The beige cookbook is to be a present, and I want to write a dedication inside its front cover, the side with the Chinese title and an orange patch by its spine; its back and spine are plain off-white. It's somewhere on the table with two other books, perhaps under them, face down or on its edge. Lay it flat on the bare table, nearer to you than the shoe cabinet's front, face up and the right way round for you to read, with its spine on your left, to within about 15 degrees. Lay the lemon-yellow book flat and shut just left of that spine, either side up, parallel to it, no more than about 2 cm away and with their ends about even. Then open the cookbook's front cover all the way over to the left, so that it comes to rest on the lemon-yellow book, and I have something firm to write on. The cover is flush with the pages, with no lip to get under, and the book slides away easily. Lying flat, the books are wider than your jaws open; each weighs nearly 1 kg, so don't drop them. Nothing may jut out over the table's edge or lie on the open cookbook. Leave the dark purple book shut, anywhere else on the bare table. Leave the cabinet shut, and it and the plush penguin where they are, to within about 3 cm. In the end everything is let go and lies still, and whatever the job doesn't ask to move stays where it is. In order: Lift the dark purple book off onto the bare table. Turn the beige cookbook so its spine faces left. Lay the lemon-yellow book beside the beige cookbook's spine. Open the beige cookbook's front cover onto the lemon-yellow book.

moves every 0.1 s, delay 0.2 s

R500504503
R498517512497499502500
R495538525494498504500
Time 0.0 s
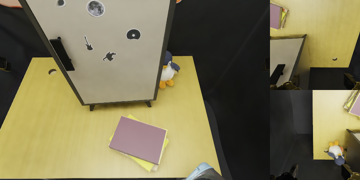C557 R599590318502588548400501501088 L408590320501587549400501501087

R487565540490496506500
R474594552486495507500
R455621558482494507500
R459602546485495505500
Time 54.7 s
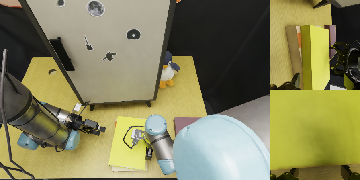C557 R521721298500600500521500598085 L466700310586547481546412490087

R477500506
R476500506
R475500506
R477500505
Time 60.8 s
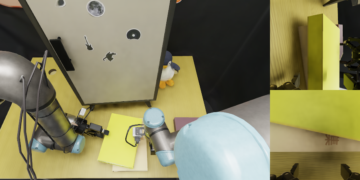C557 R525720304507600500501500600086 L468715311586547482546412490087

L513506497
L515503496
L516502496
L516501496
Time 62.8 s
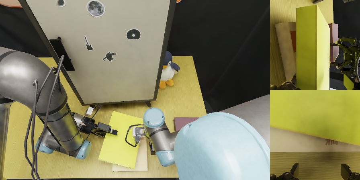C557 R525720304507600500501500600086 L479708309586547482546412490087

L502488499499500500460
L501493499499500500460
L501496499
L501498499500500500460
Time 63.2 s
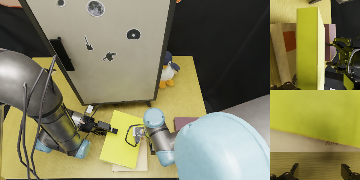C557 R525720304507600499501500600086 L479703309586547481546412490079

L501499499500500500460
L501499500500500500460
L500499500500500500460
L500499500500500500463
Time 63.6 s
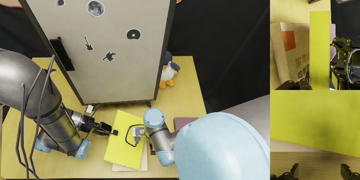C557 R525720304507600499501500600086 L480702308586547481546412490042

L500500500500500500463
L500500500500500500463
hold
hold
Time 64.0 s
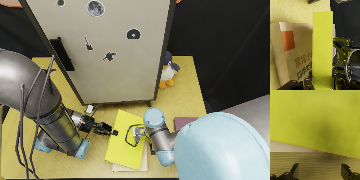C557 R525720304507600499501500600086 L480702308586547481546412490036

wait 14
L502495500501500504490
L505490499502500507490
L507485498503500511490
L508482498503500513490
L508482498503500512490
L508481497503499513490
L507480497503499513490
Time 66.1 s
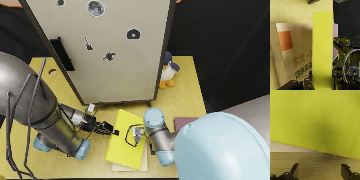C557 R525720304507600499501500600086 L481699308582554482553416489036

L507478496503499514490
L506478497503499515490
L505477496503499515490
L504477496504498515490
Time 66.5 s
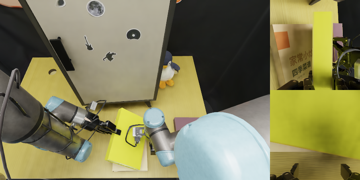C557 R525720304507600499501500600086 L483695307576563484562422487036

L504476496504498516490
L503481497503499512490
L502486498502499508490
L501491499501499505490
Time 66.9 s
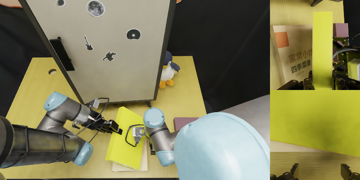C557 R525720304507600499501500600086 L484690306567573487571431486036

L500495499
L500497500
hold
hold
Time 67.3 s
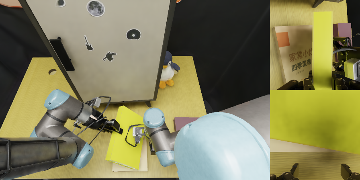C557 R525720304507600499501500600086 L485687306563577488575436486036

hold
hold
hold
hold
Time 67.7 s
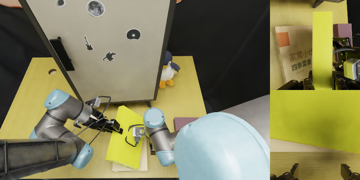C557 R525720304507600499501500600086 L484687306563577488576436486036

L494500499
L488500499500499500490
L482499499500498500490
L479499499500497501490
L477498499500496501490
L476498499500496501490
L475498499501496502490
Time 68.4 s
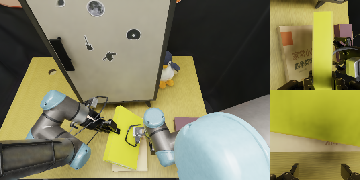C557 R525720304507600499501500600086 L481687306563577489576436487036

L475498499501496502490
L480499499501497501490
L480500499500497501490
L480500499
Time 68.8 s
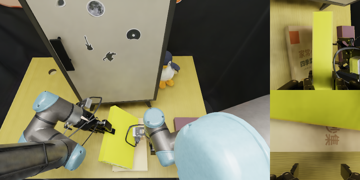C557 R525720304507600499501500600086 L475686306562578491577437490036

L478501499500497500490
L477500499500497500490
L476501499500496500490
L476501499500496500490
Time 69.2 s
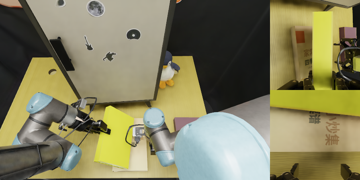C557 R525720304507600499501500600086 L470686305562578493578438491036

L476501499500496500490
L475501499500496499490
L475502499500497499490
L475502499500497499490
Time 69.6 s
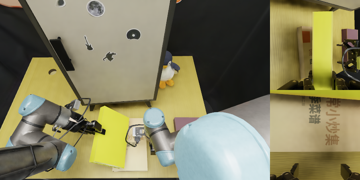C557 R525720304507600499501500600086 L465686305562578495578438494036

L475503499500497499490
L476503499500497499490
L476503499500497498490
L476503499500496498490
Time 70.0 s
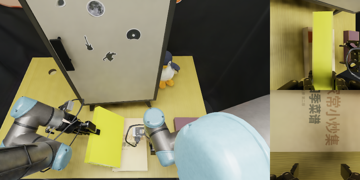C557 R525720304507600499501500600086 L459687305563578497578437496036

L477506499500497498490
L477509499500497498490
L478511499499498497490
L482510500
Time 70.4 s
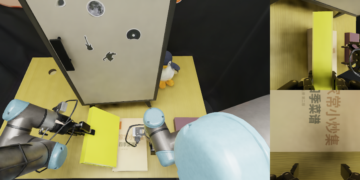C557 R525720304507600499501500600086 L453687305564577499577436498036

L483512500
L484513500500499497490
L484515501500499497490
L484516501500499497490
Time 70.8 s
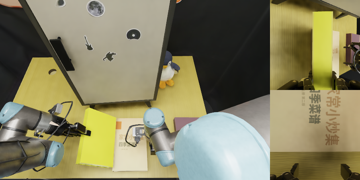C557 R525720304507600499501500600086 L448690305566575499575434499036

L487518501
L490520501
L493520501
L496519501
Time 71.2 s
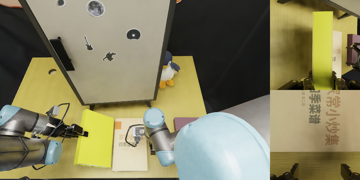C557 R525720304507600499501500600085 L445694305567574500574433500036

L498518500
L499514500500500499514
L499510500500500499505
L500509500500500499528
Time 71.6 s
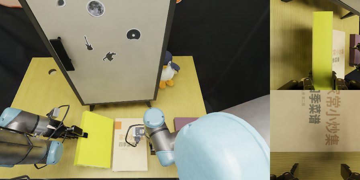C557 R525720304507600499501500600085 L443698305568574500574432500036

L501509500500500499528
L502511499500500498534
L503513499500500498532
L504514499500500498527
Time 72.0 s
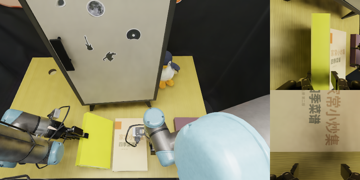C557 R525720304507600499501500600085 L443700305568573500573432500042

L504516499500500498520
L501517499500500498513
L498518499500500498512
L494519499
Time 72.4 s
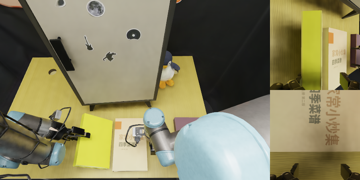C557 R525720304507600499501500600085 L444703305570572500572430500079

L491520500
L489521499
L488522500
L488523500
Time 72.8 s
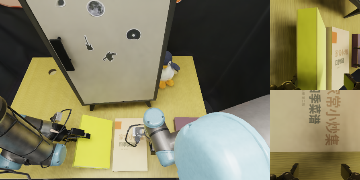C557 R525720304507600499501500600085 L443708305571571500571429500087

L488523500
L489521500
L489521500
L489521499
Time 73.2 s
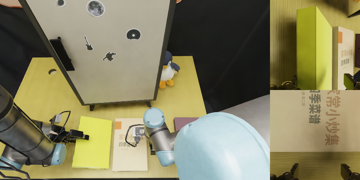C557 R525720304507600499501500600085 L441713305571571500571429499087

L489522499
L489522499
L488518500
L486514500
